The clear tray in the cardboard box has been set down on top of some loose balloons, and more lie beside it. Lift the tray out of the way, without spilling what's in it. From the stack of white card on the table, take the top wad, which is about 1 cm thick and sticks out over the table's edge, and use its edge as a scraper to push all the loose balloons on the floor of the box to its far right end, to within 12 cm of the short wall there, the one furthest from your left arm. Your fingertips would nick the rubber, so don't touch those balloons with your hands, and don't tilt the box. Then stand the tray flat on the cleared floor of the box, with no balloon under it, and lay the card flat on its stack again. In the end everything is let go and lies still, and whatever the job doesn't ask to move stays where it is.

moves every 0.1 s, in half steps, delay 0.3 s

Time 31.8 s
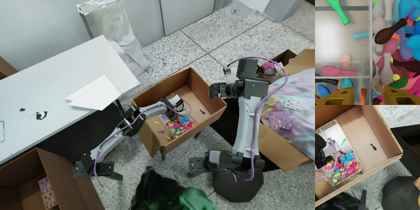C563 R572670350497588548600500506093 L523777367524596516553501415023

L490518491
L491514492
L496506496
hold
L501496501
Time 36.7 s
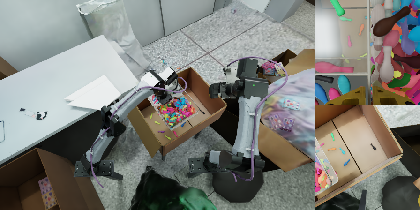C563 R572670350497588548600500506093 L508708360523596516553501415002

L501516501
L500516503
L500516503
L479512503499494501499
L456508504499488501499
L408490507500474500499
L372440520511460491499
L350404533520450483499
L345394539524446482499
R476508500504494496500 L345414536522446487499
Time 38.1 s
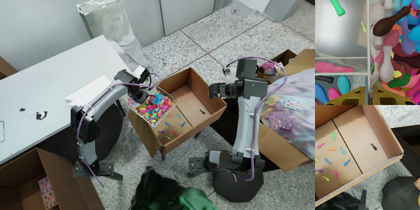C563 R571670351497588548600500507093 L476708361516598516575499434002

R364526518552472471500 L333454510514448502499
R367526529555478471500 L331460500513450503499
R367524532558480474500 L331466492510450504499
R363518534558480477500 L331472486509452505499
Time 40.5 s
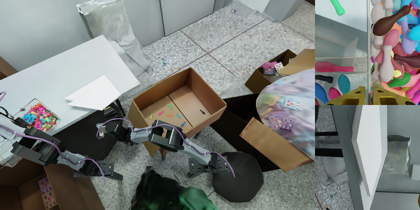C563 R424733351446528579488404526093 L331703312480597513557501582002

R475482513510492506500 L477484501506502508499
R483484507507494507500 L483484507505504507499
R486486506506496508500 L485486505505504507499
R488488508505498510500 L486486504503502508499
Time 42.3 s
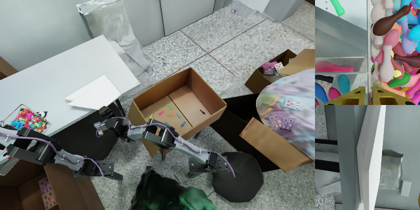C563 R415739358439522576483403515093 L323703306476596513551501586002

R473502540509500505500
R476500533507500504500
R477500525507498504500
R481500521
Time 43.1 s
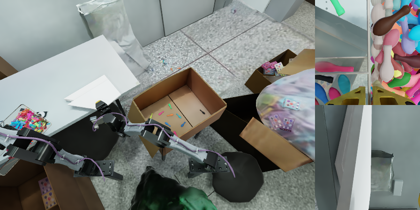C563 R407738368438511578492401508093 L323703306476596513551501586002

R499514501498500493460
R500516500498500493460
R500518500498500493460
R500518500498500493460
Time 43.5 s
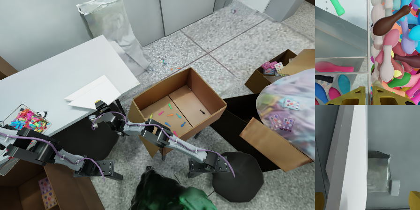C563 R405736370438508578494400505075 L323703306476596513551501586002

R500516500498500493474
R500510500497500495491
R500504500498500496492
R500506500498500496492
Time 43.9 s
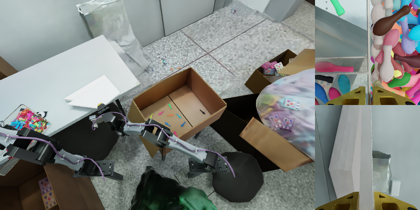C563 R405737370438509578493400505009 L323703306476596513551501586002

R500506500
R501506499
R501506499
R503506500
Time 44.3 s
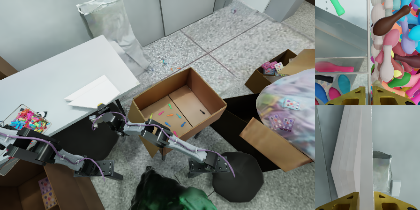C563 R405738370438509578493400506009 L323703306476596513551501586002

R503506500
R501506499
R501506499
R501506499
R501506499
R501506499
R501506499
R501506499
R501506499
R503492500
R503478500
R509442492497504495492
R516404485495510493492
R533368465494522489492
R545342449492534491492
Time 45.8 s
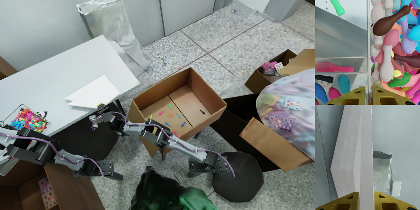C563 R406737370438510578492401506009 L323703306476596513551501586002

R560324441493546496492
R564310434493550505492
R582322444491554513492
R600340460488558519492
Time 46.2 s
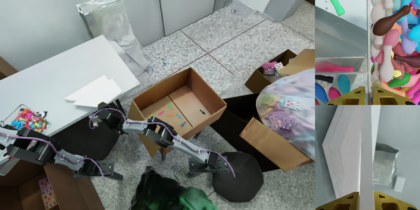C563 R411730368445523580478403512009 L323703306476596513551501586002

R621366481486564531492
R631384488485566538492
R643400496484568548492
R651414498483570552492
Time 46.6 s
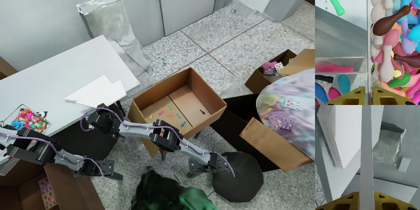C563 R421712356466534588472407526009 L323703306476596513551501586002

R660430500485570553492
R665442507485572551492
R666450511486572549492
R662450510486572549492
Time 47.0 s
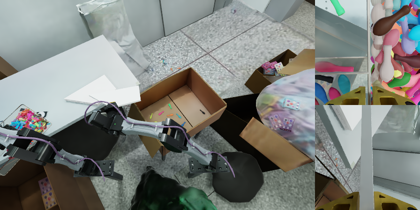C563 R440705354487544589491410543009 L323703306476596513551501586002

R659452505486570549492
R653456499485568551492
R650460497483566549492
R646464496483564546492
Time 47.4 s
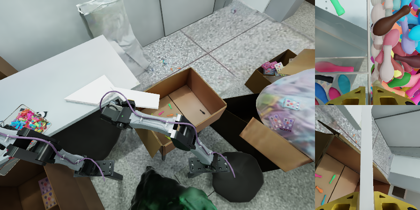C563 R465704355510555583518417553009 L323703306476596513551501586002

R643468496484564545492
R640472496483562544492
R627474495485556541492
R614476495488552538492
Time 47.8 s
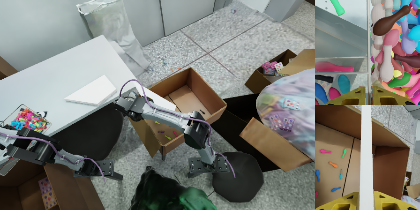C563 R488702355524568569548430553009 L323703306476596513551501586002

R579476495493540532492
R551480494497528524492
R521482497503518518492
R507482498508510512492
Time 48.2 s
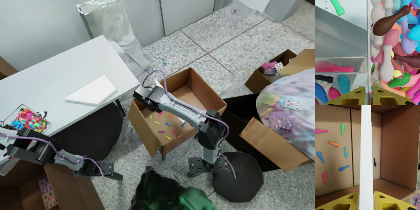C563 R509700355531580552571445543009 L323703306476596513551501586002

R503478503510508509492
R503476505512506508492
R502474507513506509492
R502474507513506509492
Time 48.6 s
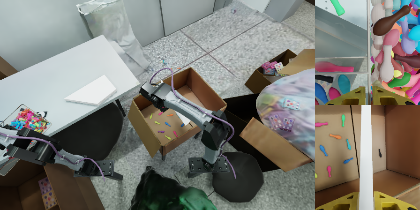C563 R513701354530584545577451540009 L323703306476596513551501586002

R502476507512506508492
R501482508510504506492
R498490509509502502492
R498496509506502500492
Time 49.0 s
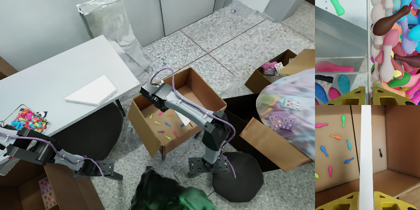C563 R514699354529584546579452539009 L323703306476596513551501586002

R498496509
R498498509
R496498507
R496500504
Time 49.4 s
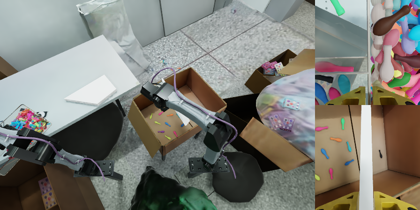C563 R514698354529583547580452536009 L323703306476596513551501586002

R496500504
R496500504
R495500503
R495500503
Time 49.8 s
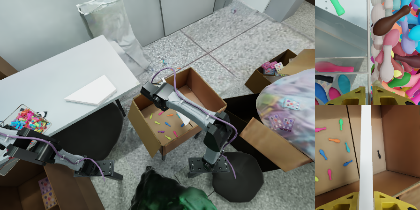C563 R514698354529583548580451535009 L323703306476596513551501586002

R496500502
R496500502
R497502503
R497502503
R499504501
R499504501
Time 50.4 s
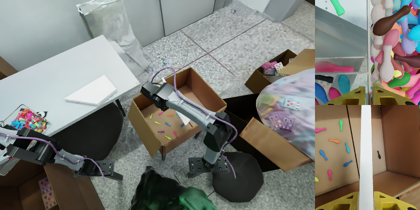C563 R514697354529583548580451535009 L323703306476596513551501586002

R500504500
R500504500
hold
hold
R494516498494498500492
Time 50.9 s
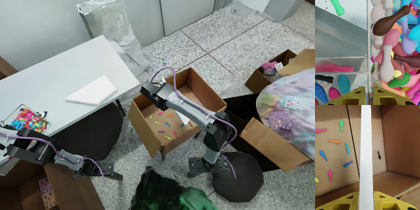C563 R514697355529583548580451535009 L323703306476596513551501586002

R488530495490498502492
R475558492480496504492
R467580486472496507492
R466582481469494508492
R467590476465494509492
R466594472462494509492
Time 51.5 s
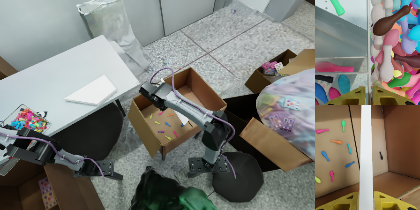C563 R512701355528584547580453536009 L323703306476596513551501586002

R470588473464494508492
R467594471461494511492
R467596468460492512492
R473582468464492513492
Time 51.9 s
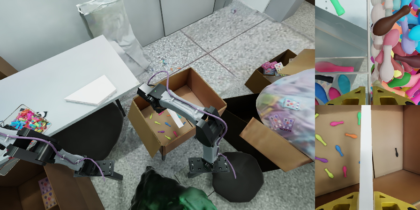C563 R507712355525590536581460542009 L323703306476596513551501586002

R472586465464492516492
R471590461461492519492
R475576465466494518492
R474582463464494522492
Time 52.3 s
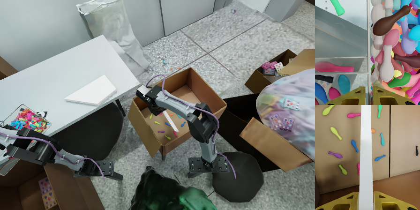C563 R502723353520595525583470548009 L323703306476596513551501586002

R472586459462494528492
R469592457460494534492
R468592455460494534492
R471570458466494529492
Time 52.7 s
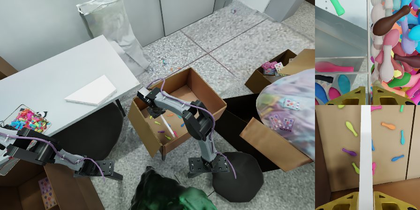C563 R499734351512598514584483551009 L323703306476596513551501586002

R471558461472494529492
R474548463475494526492
R479548463474494523492
R485538465477494517492
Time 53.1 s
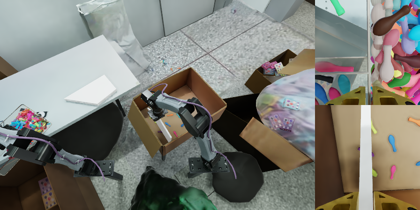C563 R497745349502600502585497552009 L323703306476596513551501586002

R491534465480494514492
R492530466482494514492
R495530466482494511492
R498530466482496511492
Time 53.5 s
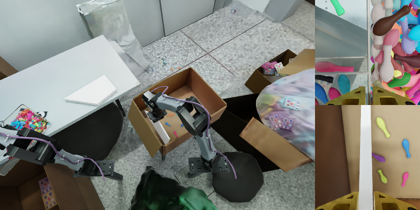C563 R494751348494600497585507553009 L323703306476596513551501586002

R498530466482496508492
R501530466483496507492
R499526467485496508492
R501522466485496505492
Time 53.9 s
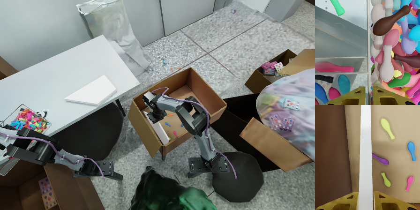C563 R493753348491600496584510553009 L323703306476596513551501586002

R501520466485496505492
R501518466485496505492
R502518464485496505492
R502518464485496505492
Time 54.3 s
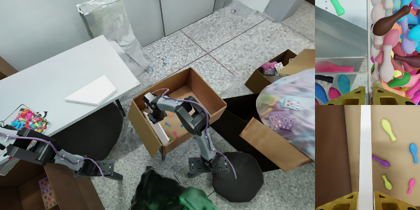C563 R493755348490599496584511553009 L323703306476596513551501586002

R504518466485496505492
R502518464485496505492
R502518464485496505492
R502516464485496505492
R502516464485496505492
R502516464486496504492
R502516464486496504492
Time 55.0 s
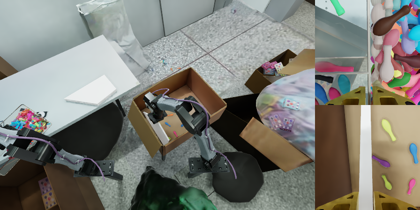C563 R493755348490599495584511553009 L323703306476596513551501586002

R501516463486496504492
R501516463486496504492
R501516463486496504492
R505514467486496504492
R510512471486496504492
R519508482488496505492
R529506488490494505492
R545504500492494503492
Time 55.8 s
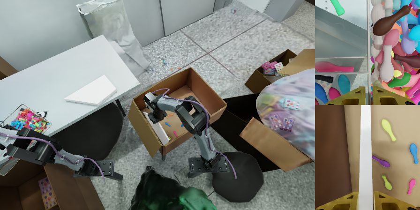C563 R493755348489599495584512553009 L323703306476596513551501586002

R560502508493494502492
R573500520496490502492
R582498528499488499492
R588496533501488496492
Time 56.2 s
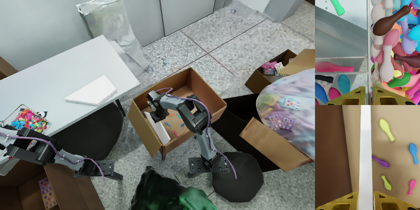C563 R496756350485599492585517550009 L323703306476596513551501586002

R594496535502490494492
R594496533502488491492
R593496531501486493492
R590496531501486493492
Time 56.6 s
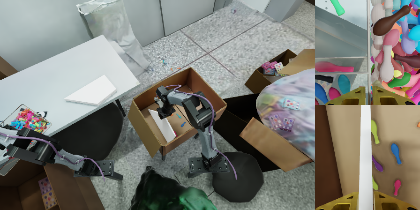C563 R506756356481598490585521549009 L323703306476596513551501586002

R588496533501486493492
R586496536501486493492
R580496536498486493492
R577498534496486496492
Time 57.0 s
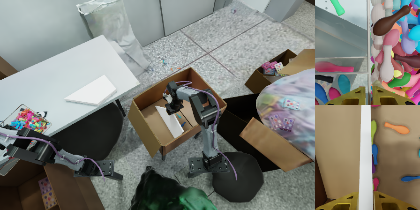C563 R518756363481598491585521549009 L323703306476596513551501586002

R574500531494486498492
R574500528496488496492
R572500527496488496492
R570498527497488495492
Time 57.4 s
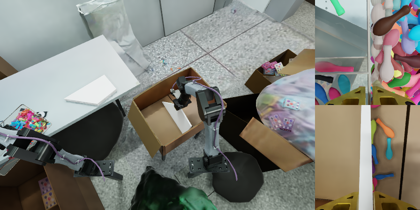C563 R529756370483598493585518550009 L323703306476596513551501586002

R570498527497488495492
R570498527497490492492
R568498526498490490492
R546498511497490492492
